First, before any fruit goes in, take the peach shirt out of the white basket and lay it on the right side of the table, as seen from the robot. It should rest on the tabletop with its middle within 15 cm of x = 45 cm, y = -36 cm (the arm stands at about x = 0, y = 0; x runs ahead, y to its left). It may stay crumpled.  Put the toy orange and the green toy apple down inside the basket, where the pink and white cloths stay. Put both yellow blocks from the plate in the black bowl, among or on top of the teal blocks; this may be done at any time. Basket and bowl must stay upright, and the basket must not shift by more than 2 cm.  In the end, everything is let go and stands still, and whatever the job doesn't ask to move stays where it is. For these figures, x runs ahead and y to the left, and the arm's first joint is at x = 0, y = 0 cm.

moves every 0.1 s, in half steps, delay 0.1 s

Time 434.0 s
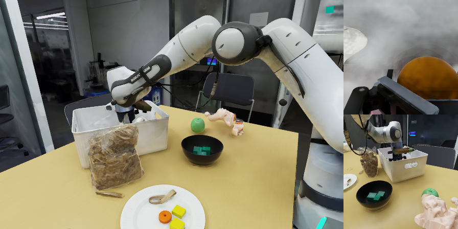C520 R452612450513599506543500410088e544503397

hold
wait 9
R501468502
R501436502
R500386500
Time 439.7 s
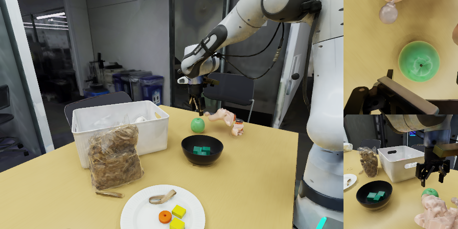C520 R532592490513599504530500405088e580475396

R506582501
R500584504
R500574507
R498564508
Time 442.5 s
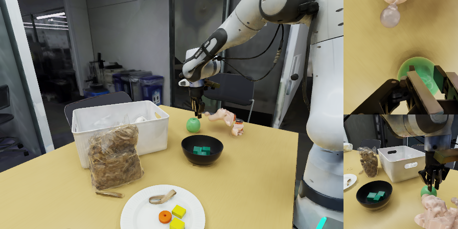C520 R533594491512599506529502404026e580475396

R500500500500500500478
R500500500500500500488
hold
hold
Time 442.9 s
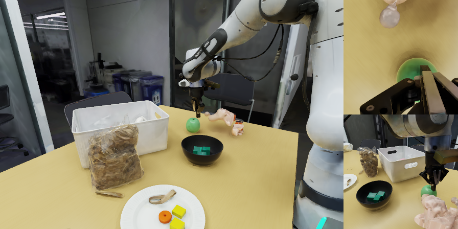C520 R533595491512599505529502404000e580475396

hold
R492490498500500500540
R486482497500500500540
R478478495500494500540
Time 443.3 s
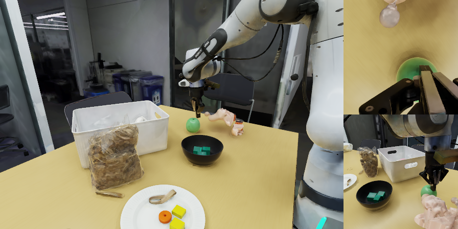C520 R533595491512599505529502404007e580475396

R472474494499490498540
R470472491498484497540
R472472489498482497540
R474472488497480495540
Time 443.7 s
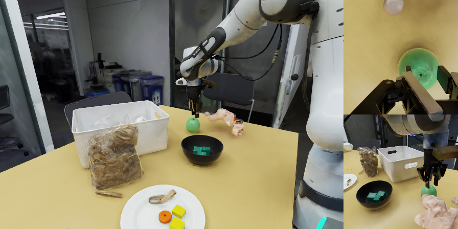C520 R528593491511599506533502406046e579475396

R476472489497478495536
R487478491497482495527
R497482495498488494517
R503486498498492494508
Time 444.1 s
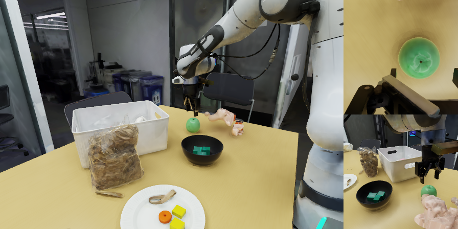C520 R524591489510599506540501408084e579475396

R506488498498494494500
R506488498500494496500
R506490498500494496500
R504490500500496496500
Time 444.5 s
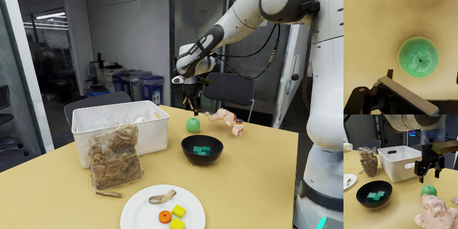C520 R524590489511599505541501409087e579475396

R504492500
R504494500
R506496501
R506498501
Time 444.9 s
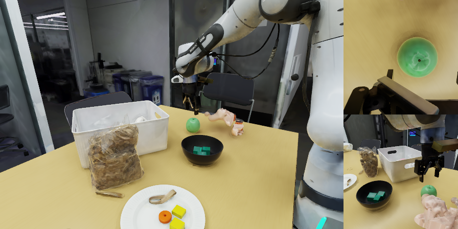C520 R524589489512599505542500409087e579475396

R503500501
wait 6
R507522500
R514544503
R515568505
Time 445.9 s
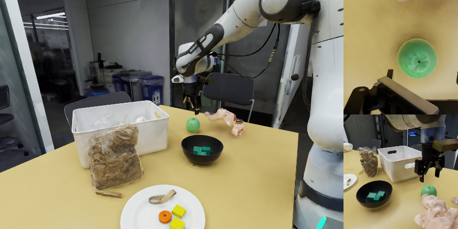C520 R525589489513599505542499409087e578475396

R510584508
R504570510
R499566510
R496558512
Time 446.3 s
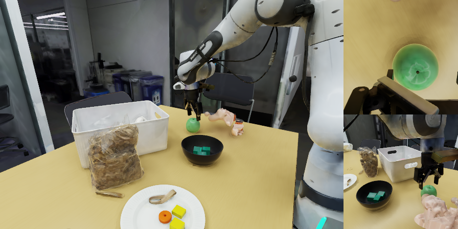C520 R527598488514599504542498409087e577477398

R496556512
R498544511
R498540511
R496536509
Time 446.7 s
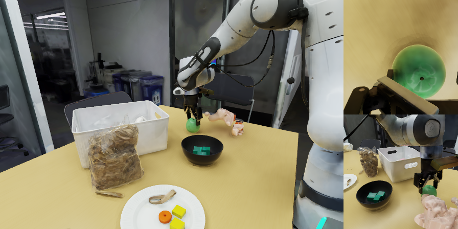C520 R527604488514599504542498409087e575479400

R496534509
R496532509
R496532509
R496532509
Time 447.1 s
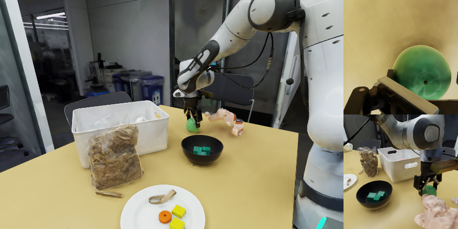C520 R527607488514599504543498410087e574480401

R496532509
R498532508
R498526508
R498520508
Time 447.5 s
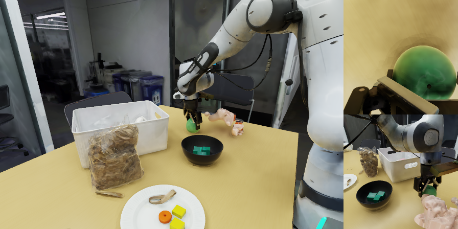C520 R527610488514599504543498410087e574481402

R498516508
R498514511
R500512507
R500508504
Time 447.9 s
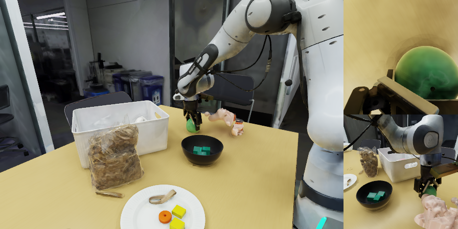C520 R527611489513599505543499410087e573482403

R498504501
hold
R496498498
R496498498
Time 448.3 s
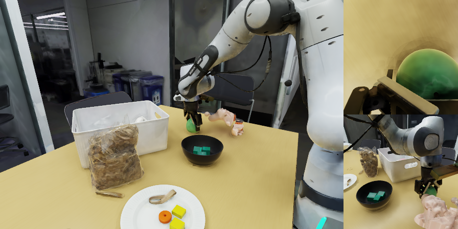C520 R527612490513599506543500409087e573482403

hold
hold
hold
hold
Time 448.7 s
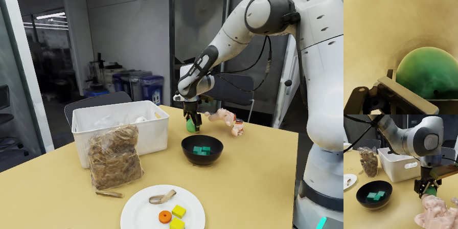C520 R527612490513599506542500409087e573482403

R500498500500500500460
R500498500500500500460
R500498500500500500460
R502500499500500500460
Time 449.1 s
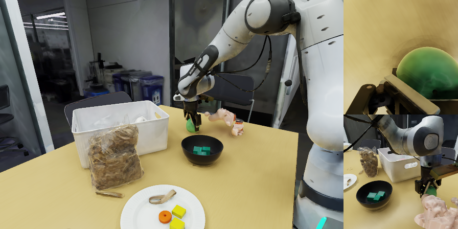C520 R527612490512599506542500409076e573482403

R502500499500500500460
R502500499500500500460
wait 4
R500470500
R500442500
R502406499
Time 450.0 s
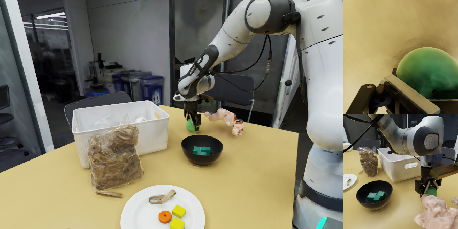C520 R527611490512599506542500409076e574481403

R503382498
R504386495
R504402495
R503440493
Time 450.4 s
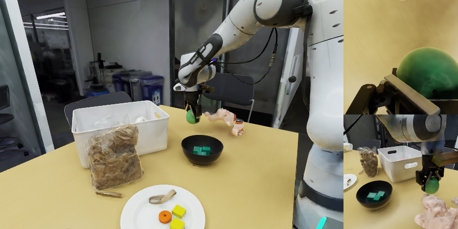C520 R527597490512599507541502409076e577477398

R501470494
R501488497496496498490
R501494497496496498490
R501496497496496498490
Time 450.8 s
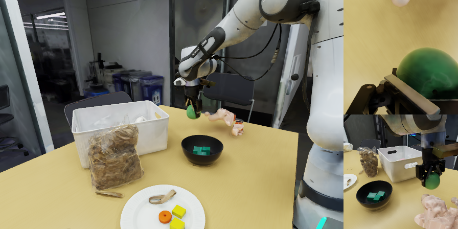C520 R527592490512599508541502409076e579475396

R501496497496496498490
R500494500
R498494501
R498494504
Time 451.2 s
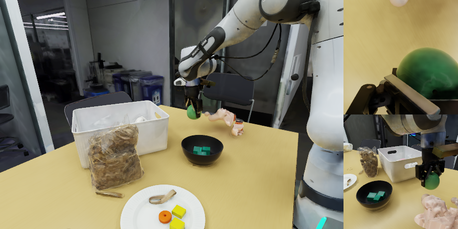C520 R527592489512599506542501409076e579475396

R497498502
hold
hold
hold
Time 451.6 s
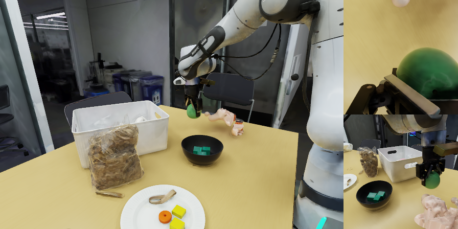C520 R527591490513599506543500410076e579475396

hold
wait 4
R483480492
R466456484
R439420468
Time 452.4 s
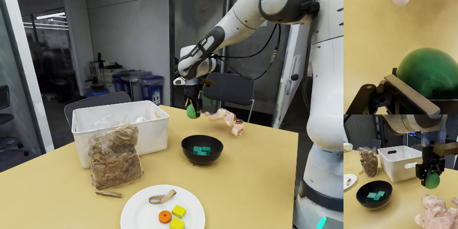C520 R526591489513599506543500410076e579475396

R420390453502502499490
R407372443
R404364438
R399374434502506496490
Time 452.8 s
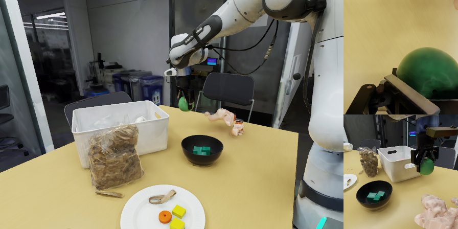C520 R516580485513599506545500410076e578474393

R394388435502506496490
R383414432502506496490
R373434431504504495490
R363466433504504495490
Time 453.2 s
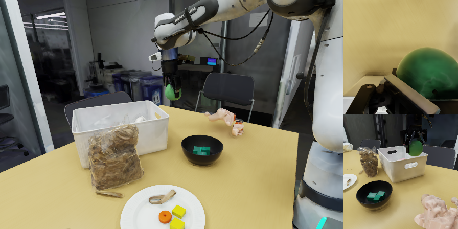C520 R497560472513599506544499410076e575473389

R358492437506504494490
R371544450505506492490
R384584460505506492490
R422628481505506492490
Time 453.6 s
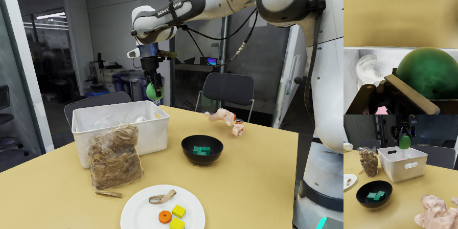C520 R477559460514599506545499410076e567478390

R451654498506504494490
R473664510508504497490
R487664513507504500490
R496646509507504500490
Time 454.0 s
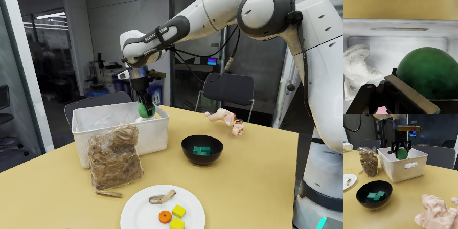C520 R469581457517598505544497410076e558486394

R502626506507502500490
R503602508508502502490
R503586508508502502490
R504568507508502502490
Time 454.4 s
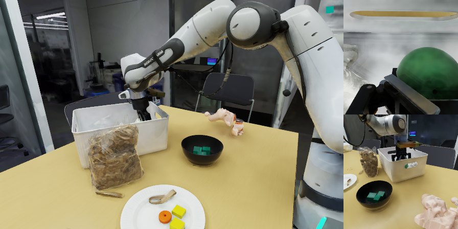C520 R468601457518598505544496410076e553492397

R504558507508502502490
R504538507508502502490
R504522507508502502490
R504508507508502502514
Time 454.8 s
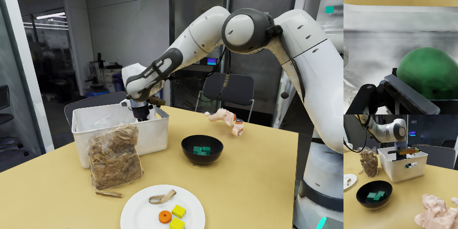C520 R468609458518598505544497410076e552495399

R504502507508502502512
R505500504507502500512
R505500504507502500506
R506500501507502500500
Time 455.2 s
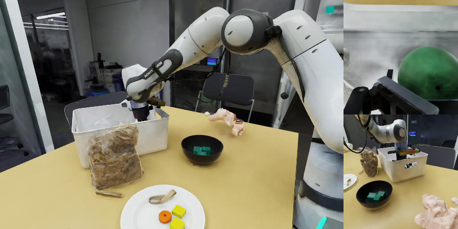C520 R468610458518598505543497410088e551495399

R504500500
R505498497
R505494497
R505492497
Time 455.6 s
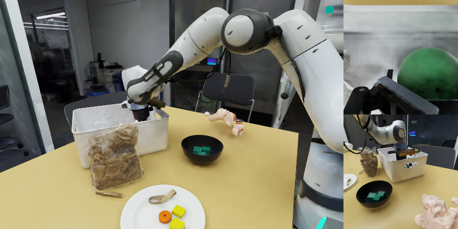C520 R468611458517598508543500409088e551495398

R504494500
hold
hold
hold
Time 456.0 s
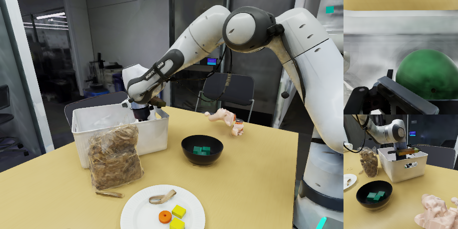C520 R469610458517598509542500409088e552494398

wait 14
R496470500
R496440500
R497388499
R504346495
R506316491
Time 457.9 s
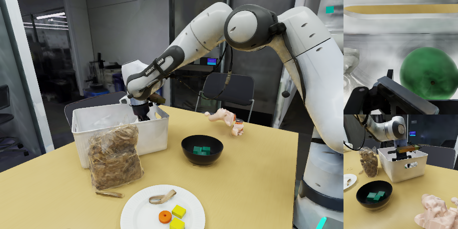C520 R468606459517598510542502409088e552493397

R509304487
R514308470494498499500
R517318456492498498500
R529362408488492500495
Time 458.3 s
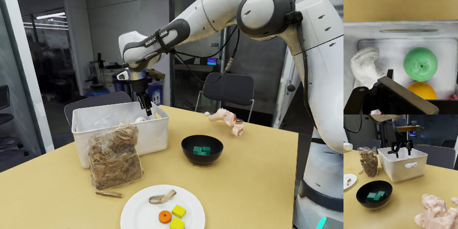C520 R468575460517598512542504409088e559484392

R540400370488484503495
R554446335486480504492
R572476312488478503500
R582492305489478505491
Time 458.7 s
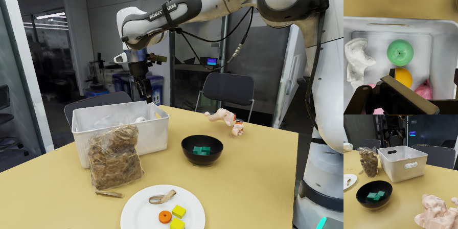C520 R470560445515598510548502412080e567476384

R586498308490476506500
R588498311491478508492
R589498315491478508500
R588500318492478510491
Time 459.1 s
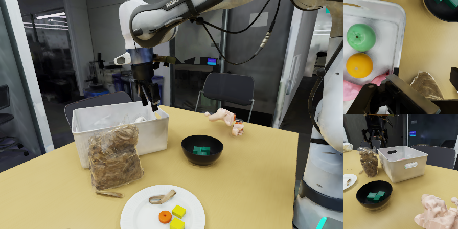C520 R478560418513599508557499418071e580468372

R585504320492478510500
R583524326492478510492
R579540331490476511500
R575570346490476511491
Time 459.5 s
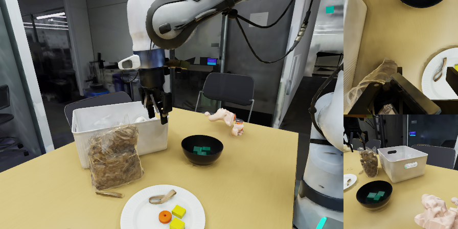C520 R487562392509599506566499425062e594464362

R570590358490478511495
R562614375492478510492
R557626388492478510500
R550632399491480508493
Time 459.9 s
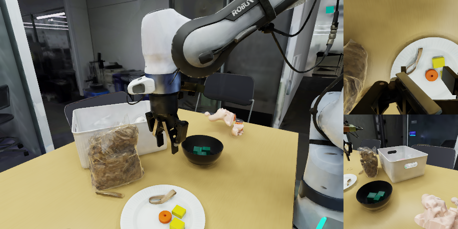C520 R494573373505600504573499432054e602463357

R545630407491480508500
R534606424492484505494
R523582440493488504500
R511546462494494502500
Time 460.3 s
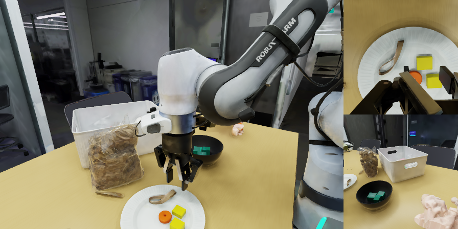C520 R501595358501600503581501441046e600463357

R503520479494498502500
R500504488
R499498491
R501496490
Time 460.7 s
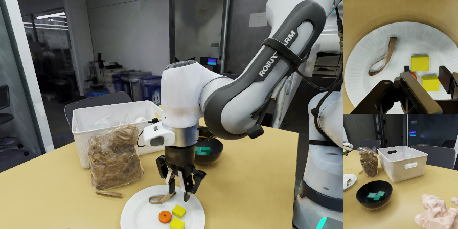C520 R502599355501600502582500443045e597463357

R501496490
R502496492
R501496494
R501498497
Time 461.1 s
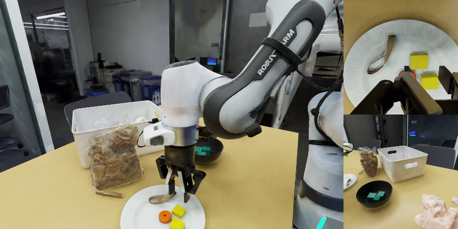C520 R502599354501600500582500442045e597463357

hold
hold
hold
hold
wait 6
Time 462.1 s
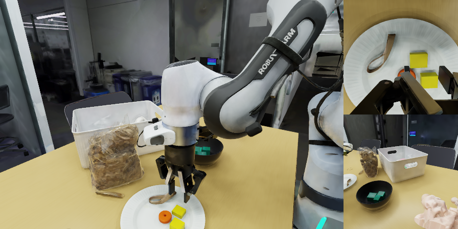C520 R502599354500600500582500442045e597463357

hold
R502518499500498500500
R501538497500496500500
R501556497
R499570498500494500500
R497570499
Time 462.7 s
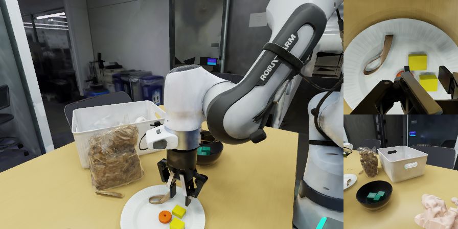C520 R503601353499600500582500443045e596463357

R495566503
R492556505
R490548506
R492536505
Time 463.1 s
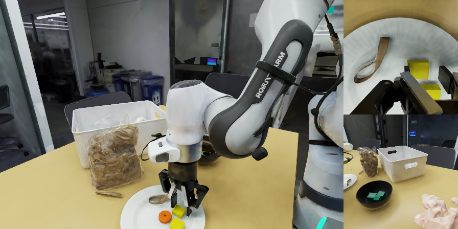C520 R504610353499600499584500445045e589464359

R490526504
R490518504
R490514504
R490512504503502498460
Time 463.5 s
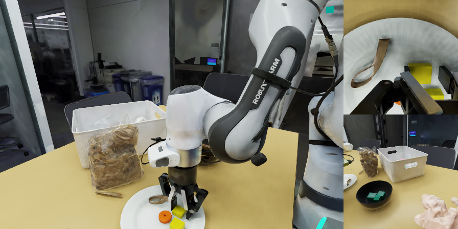C520 R504613353499600499584500446045e586465360

R490512504503502498460
R492510503501502497460
R491508501499502498468
R494508502499502498469
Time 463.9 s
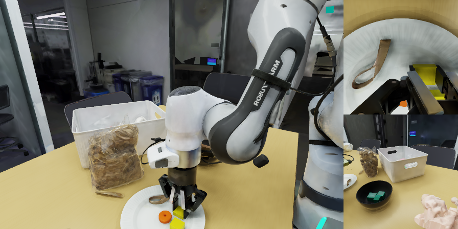C520 R503613353499600500584501445031e586465361

R496506500499500498469
R498478501
R498448501
R504416510
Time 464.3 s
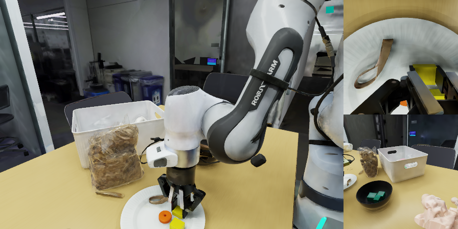C520 R503613354499600500583501445031e585465361

R508386516
R515384519
R519396519
R521426510
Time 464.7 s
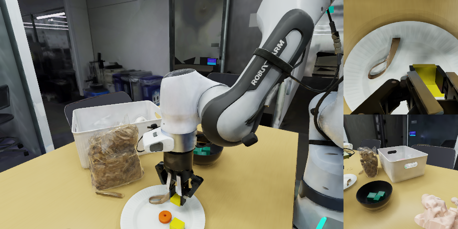C520 R501602356500600501583500444031e593464358

R520454502
R518472495
R518482491
R518484491
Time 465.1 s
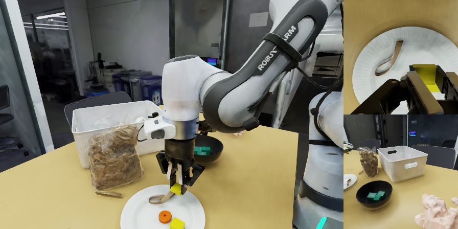C520 R502596358499600502583502444031e600463356

R518484491
R515484493
R511488495
R508492497
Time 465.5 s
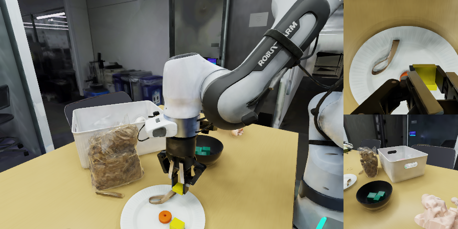C520 R503595357500600500583500445031e601463356

R504498500
hold
hold
hold
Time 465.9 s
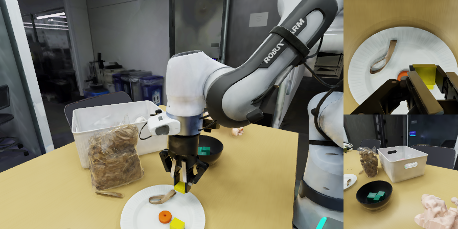C520 R504594357500600500584500445031e604463356

R497502499
R497502499
R497502499
R497502499
R497502499
R497502499
R497502499
R497502499
R497502499
R497502499
R496502500
R496500500
R496500500
R502490529500510500490
R512480559500520500490
R527466606500534500490
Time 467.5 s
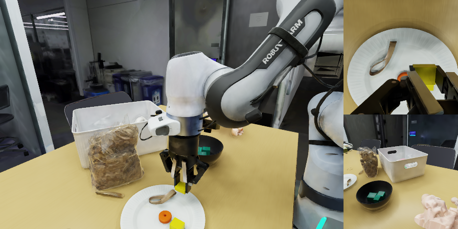C520 R505595358500600499583500444031e604463356

R544454640502546499490
R558452662502552499490
R567454668503554501490
R573466670504554500490
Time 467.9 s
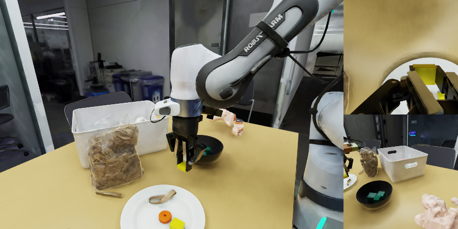C520 R508590379500600498569499427031e607463356

R575476670506554498490
R575484670507554496490
R573490670506554494490
R564498656504552495490
